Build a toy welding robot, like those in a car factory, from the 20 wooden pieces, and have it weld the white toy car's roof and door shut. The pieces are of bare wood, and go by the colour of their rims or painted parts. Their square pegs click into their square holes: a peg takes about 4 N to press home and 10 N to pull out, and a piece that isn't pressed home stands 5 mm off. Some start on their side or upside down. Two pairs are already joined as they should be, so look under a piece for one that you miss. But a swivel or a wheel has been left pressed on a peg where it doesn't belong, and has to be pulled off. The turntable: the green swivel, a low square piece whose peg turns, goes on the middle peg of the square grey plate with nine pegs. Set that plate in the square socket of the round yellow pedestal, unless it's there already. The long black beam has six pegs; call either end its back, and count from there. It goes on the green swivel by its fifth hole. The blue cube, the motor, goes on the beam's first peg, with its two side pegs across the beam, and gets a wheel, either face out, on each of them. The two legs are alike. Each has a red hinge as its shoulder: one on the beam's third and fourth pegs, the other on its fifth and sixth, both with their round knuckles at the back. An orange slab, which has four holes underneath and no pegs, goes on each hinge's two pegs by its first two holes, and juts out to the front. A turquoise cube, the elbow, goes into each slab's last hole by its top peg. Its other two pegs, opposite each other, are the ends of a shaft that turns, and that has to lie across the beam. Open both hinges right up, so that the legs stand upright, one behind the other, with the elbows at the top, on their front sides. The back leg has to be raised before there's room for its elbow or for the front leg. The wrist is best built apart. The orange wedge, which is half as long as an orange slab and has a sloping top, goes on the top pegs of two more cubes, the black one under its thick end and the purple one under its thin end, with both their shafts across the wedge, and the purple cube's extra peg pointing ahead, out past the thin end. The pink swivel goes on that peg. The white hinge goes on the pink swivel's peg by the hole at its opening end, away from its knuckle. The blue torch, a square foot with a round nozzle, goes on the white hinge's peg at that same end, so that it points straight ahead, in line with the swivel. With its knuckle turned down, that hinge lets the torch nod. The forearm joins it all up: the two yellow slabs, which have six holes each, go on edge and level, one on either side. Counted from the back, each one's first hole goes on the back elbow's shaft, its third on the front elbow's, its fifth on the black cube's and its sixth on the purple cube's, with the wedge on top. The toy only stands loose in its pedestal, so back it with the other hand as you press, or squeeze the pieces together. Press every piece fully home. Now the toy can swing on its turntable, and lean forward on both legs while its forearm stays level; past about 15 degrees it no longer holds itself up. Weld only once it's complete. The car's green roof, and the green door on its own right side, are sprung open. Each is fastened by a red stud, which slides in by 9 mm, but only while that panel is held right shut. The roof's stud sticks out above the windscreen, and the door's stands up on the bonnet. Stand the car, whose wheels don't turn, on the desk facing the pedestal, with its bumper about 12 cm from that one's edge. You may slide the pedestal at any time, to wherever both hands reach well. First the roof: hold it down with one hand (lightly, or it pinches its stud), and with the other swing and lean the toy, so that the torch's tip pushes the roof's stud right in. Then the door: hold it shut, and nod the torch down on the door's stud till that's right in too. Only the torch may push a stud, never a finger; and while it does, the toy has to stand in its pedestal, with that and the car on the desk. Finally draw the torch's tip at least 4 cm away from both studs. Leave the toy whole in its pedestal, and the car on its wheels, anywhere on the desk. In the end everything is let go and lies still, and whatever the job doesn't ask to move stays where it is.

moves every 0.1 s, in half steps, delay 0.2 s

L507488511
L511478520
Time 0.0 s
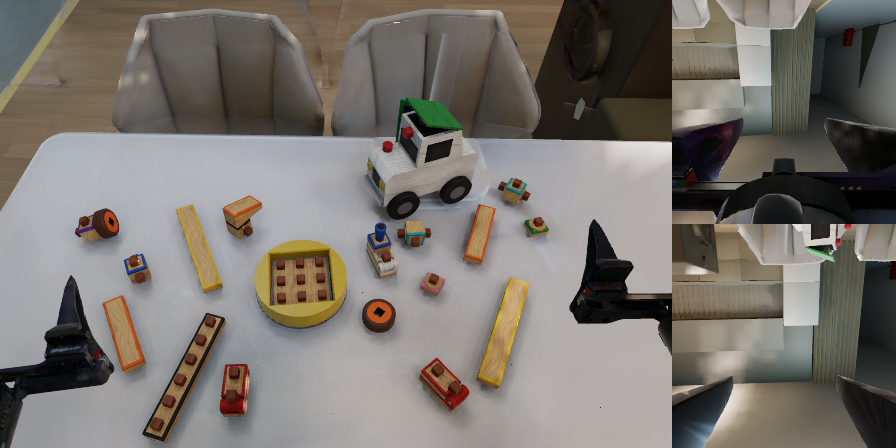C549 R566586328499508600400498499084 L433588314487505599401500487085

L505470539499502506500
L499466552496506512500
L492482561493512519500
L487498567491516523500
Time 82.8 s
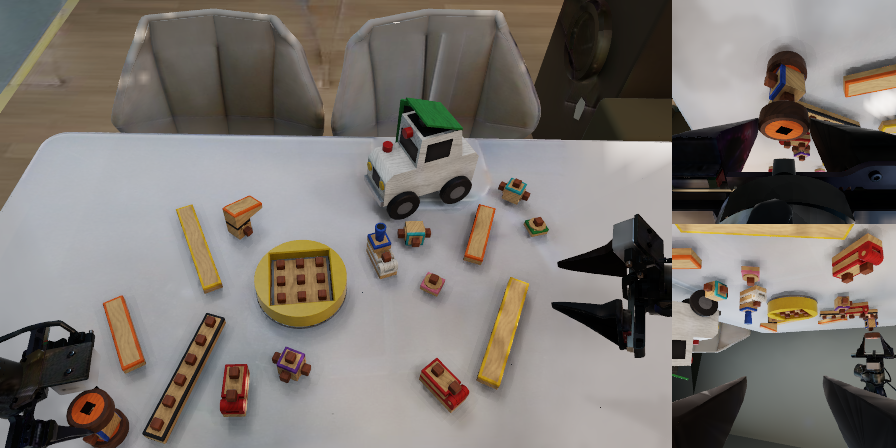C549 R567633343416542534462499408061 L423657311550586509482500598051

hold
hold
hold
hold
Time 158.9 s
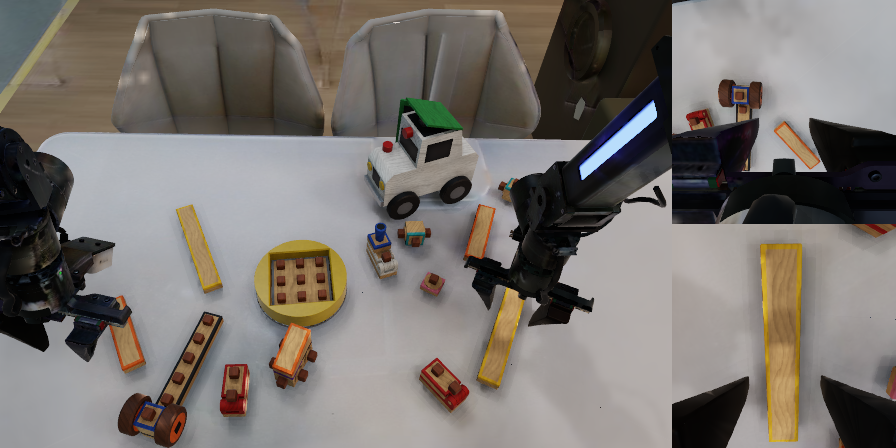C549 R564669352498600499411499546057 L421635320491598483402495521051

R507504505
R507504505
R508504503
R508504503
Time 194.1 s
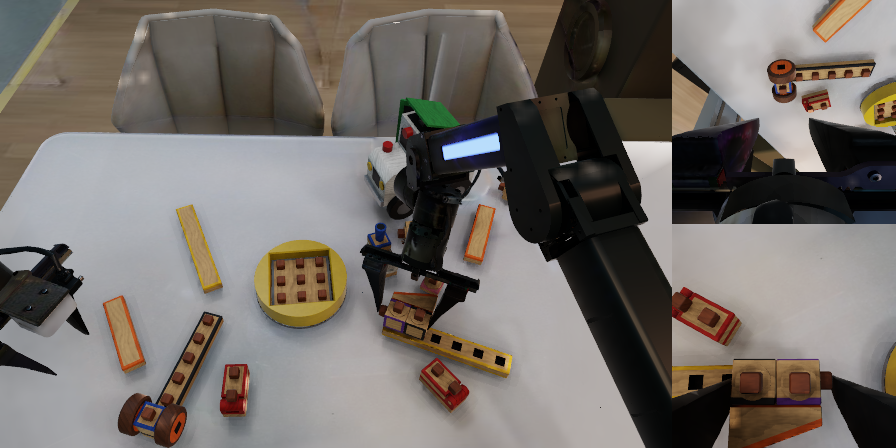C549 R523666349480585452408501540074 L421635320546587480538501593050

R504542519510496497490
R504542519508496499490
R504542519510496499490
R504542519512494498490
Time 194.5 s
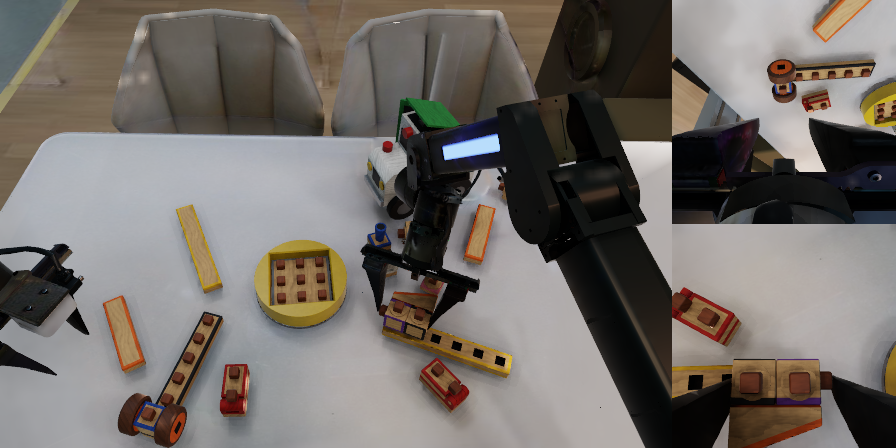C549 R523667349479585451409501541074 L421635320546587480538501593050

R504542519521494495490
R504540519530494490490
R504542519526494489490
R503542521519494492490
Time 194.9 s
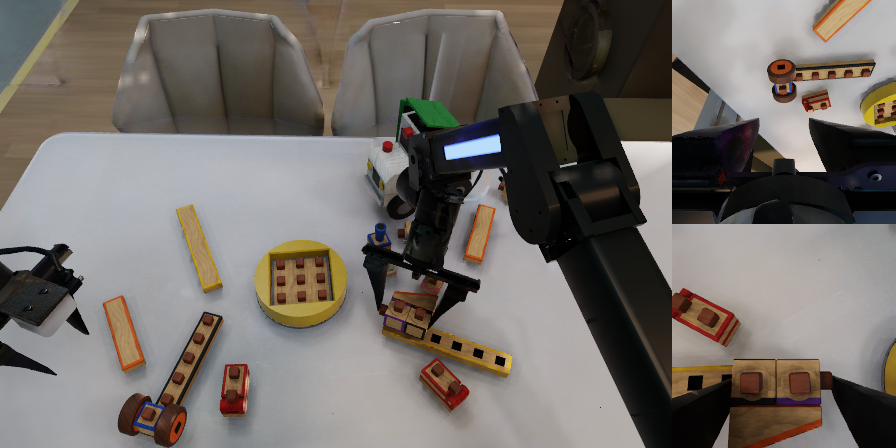C549 R523666349478584451409500541074 L421635320546587480538501593050

R505542521512496498490
R505542521508496497490
R505542521510494497490
R504542519512494498490
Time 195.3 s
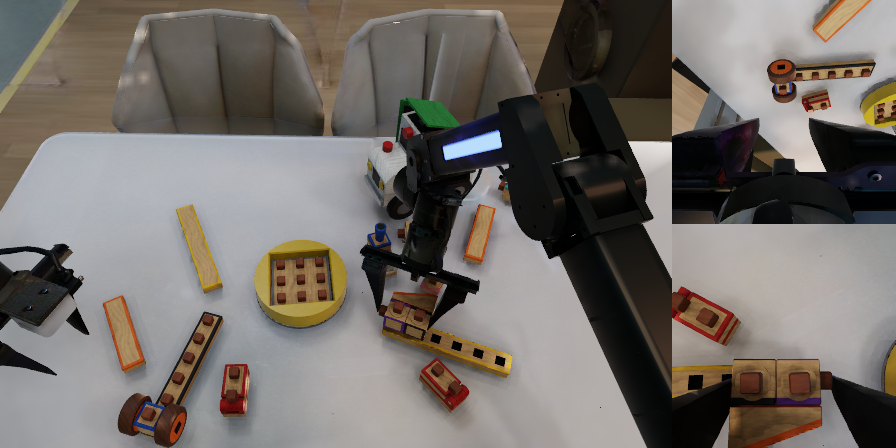C549 R523666349480586454409500541074 L421635320546587480538501593050

R501524508508496499490
R498506498502498500490
R498496498
R499486496
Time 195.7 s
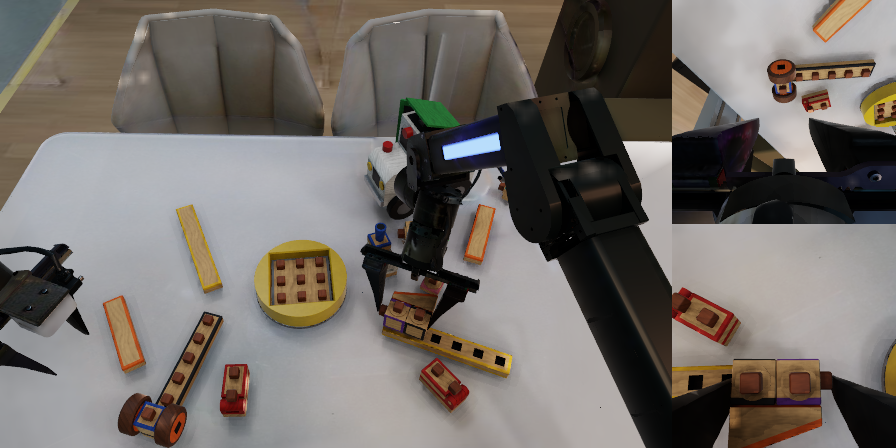C549 R523667349479586452409501541074 L421635320546587480538501593050

R499488496
R498490498
R499490496
R499490496
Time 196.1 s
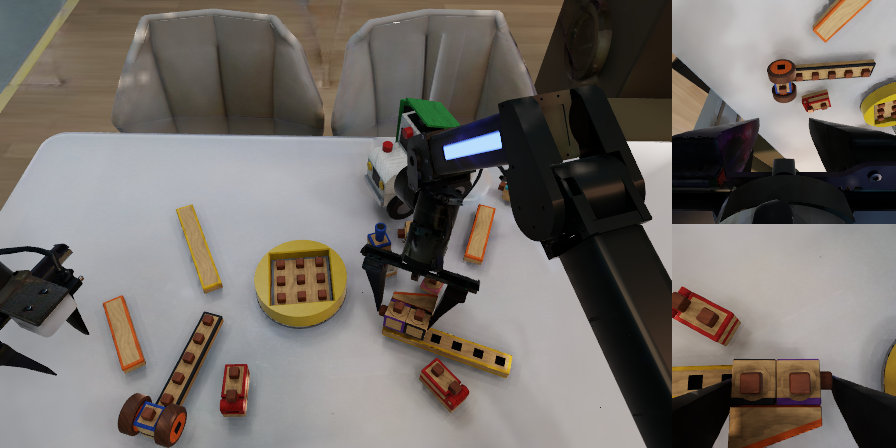C549 R523666349479586454409500541074 L421635320546587480538501593050

R498490498
R498490498
R499490496
R498492498
R500492498
R502494502
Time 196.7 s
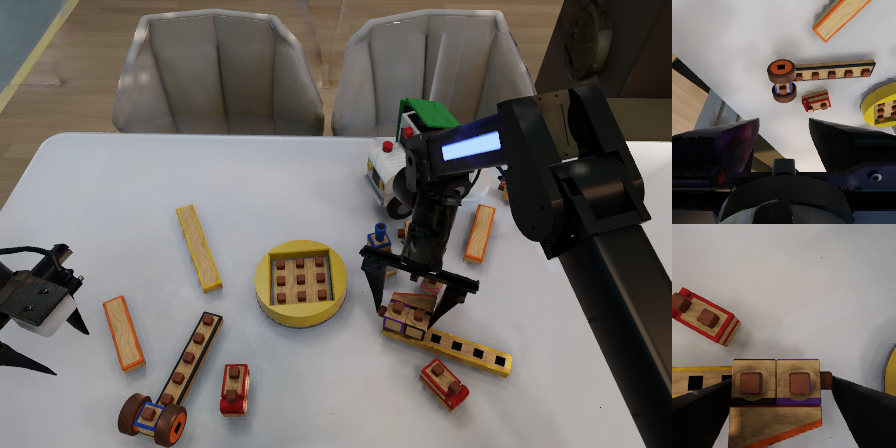C549 R523666349480586453408500540074 L421635320546587480538501593050

R499496504
R502498502
hold
hold
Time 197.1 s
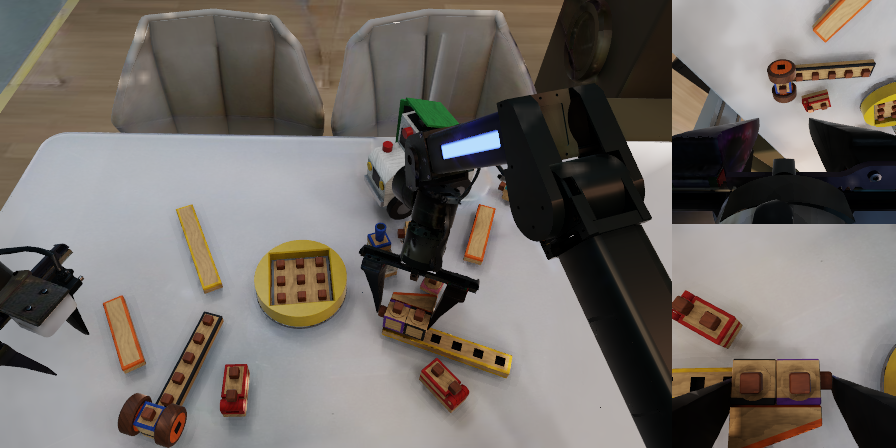C549 R523666349480586453408501540074 L421635320546587480538501593050

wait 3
R500496500
R500494500
R499494496
R499496492
R497500494
R496502499
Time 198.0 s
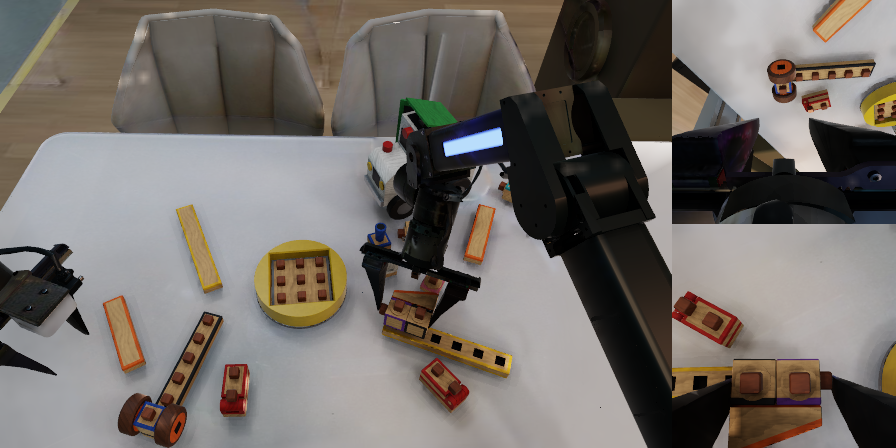C549 R523664348480586453408501540074 L421635320546587480538501593050

R496502501
hold
hold
hold
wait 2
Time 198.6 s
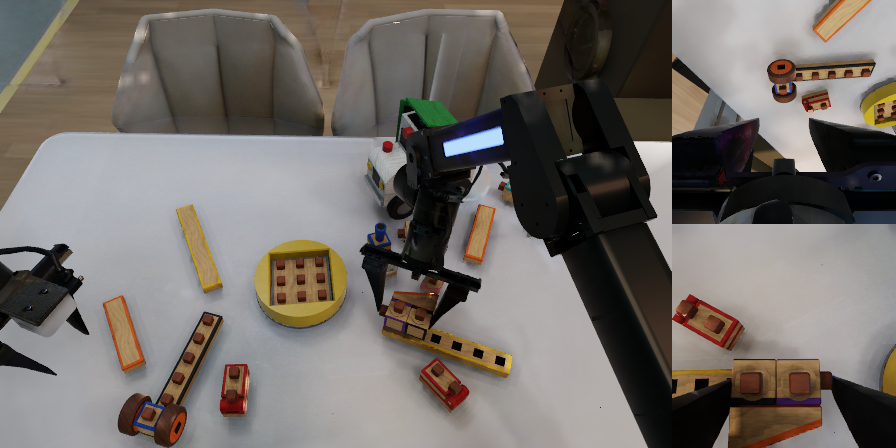C549 R523664348480586453408501540074 L421635320546587480538501593050

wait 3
R500500502
R501500504502500498490
R502502500
R504504501
R504508503
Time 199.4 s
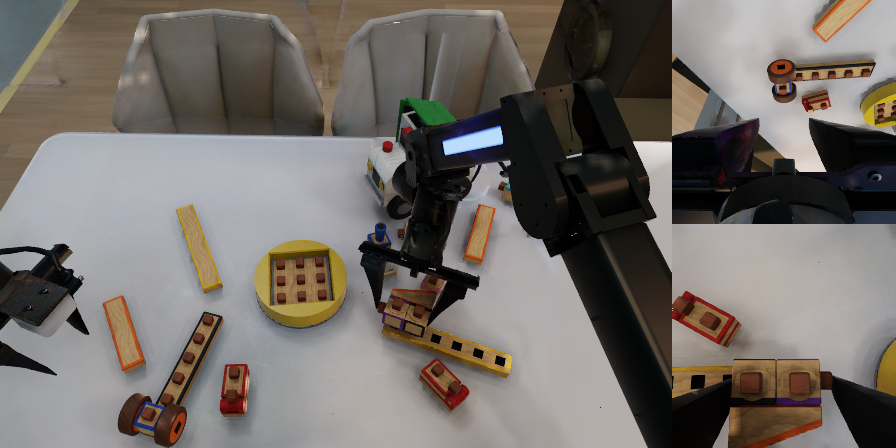C549 R523664349480586454408500540074 L421635320546587480538501593050

R505512505
R506516501
R506516497
R506512499
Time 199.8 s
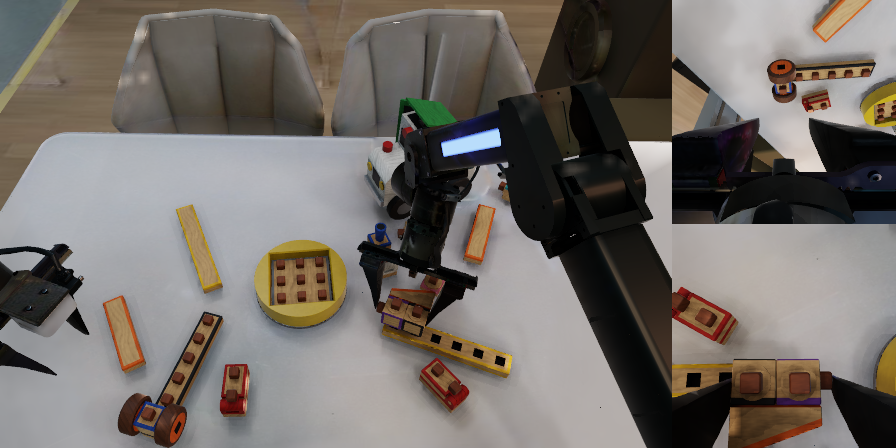C549 R522665350480587454408499540074 L421635320546587480538501593050

R506508499
R506504499
R506504499
R506504499
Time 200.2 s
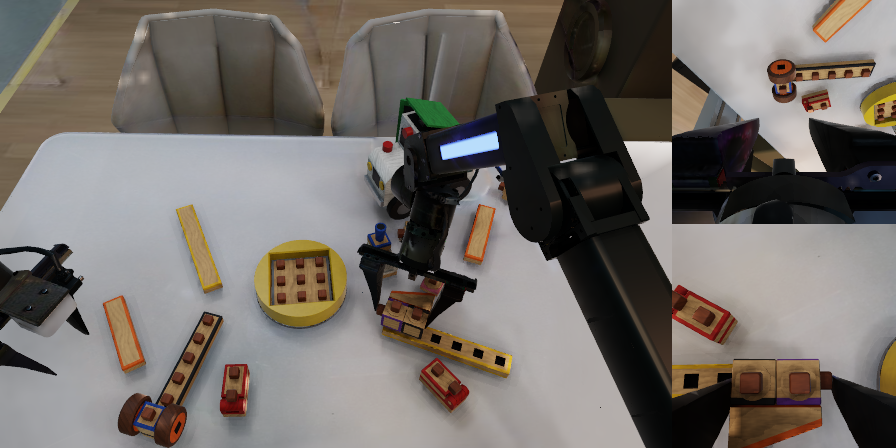C549 R522666350480587454408499540074 L421635320546587480538501593050

R506504499
R506504499
R504504499
R504504499
R504504499
R502504498
R502504498
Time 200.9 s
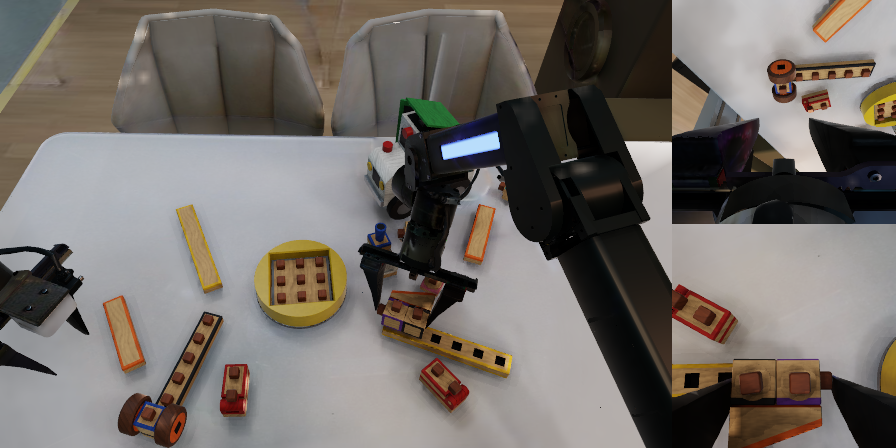C549 R523666350480587454408500540074 L421635320546587480538501593050

R502504500
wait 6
R504508503504500499490
R503516506506498499490
R505520509506498497490
R504526513508498497490
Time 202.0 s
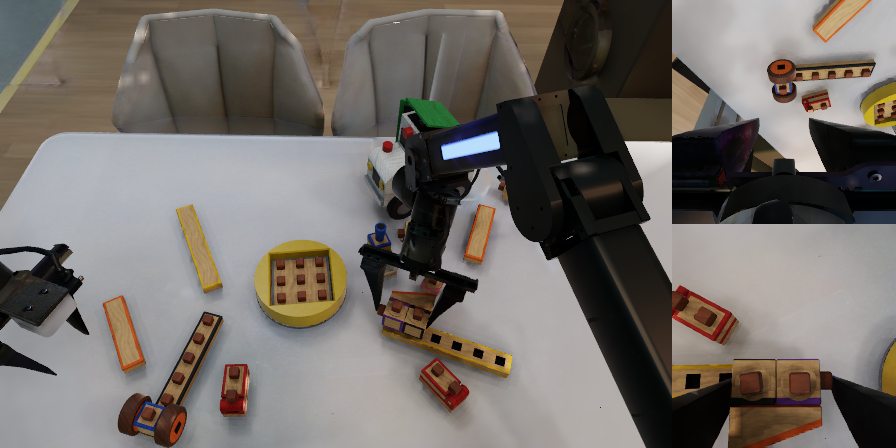C549 R523666349480586454408500540074 L421635320546587480538501593050

R506528513510498497490
R506532515513496496490
R508538519513496496490
R508540519513496496490
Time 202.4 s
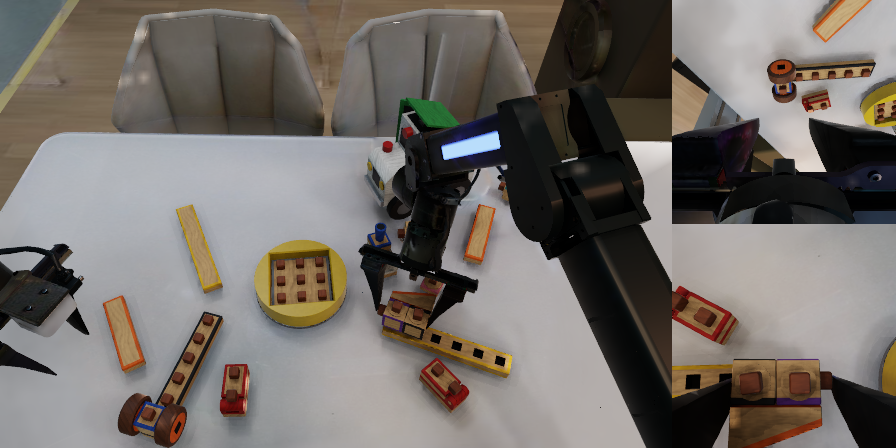C549 R523666349480587454409500540074 L421635320546587480538501593050

R508538519510496497490
R508538519508494499490
R510540519508494497490
R510540519511494495490
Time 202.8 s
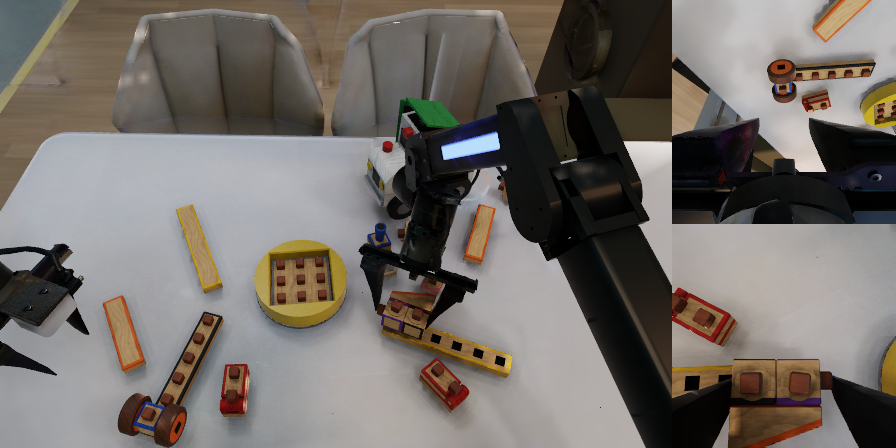C549 R523666349479586453409500541074 L421635320546587480538501593050

R508538519521494493490
R508538519530496490490
R510540519528494490490
R509538521519494490490
